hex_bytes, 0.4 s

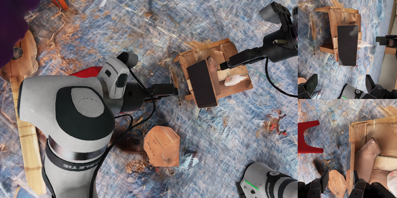R 319 491 150, -46 87 -15, 84 49 23, 50. L 123 504 54, 84 54 9, 52 -84 15, 89. Camera 772, 14 99 8, 99 -14 0

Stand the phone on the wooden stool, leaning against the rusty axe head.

done
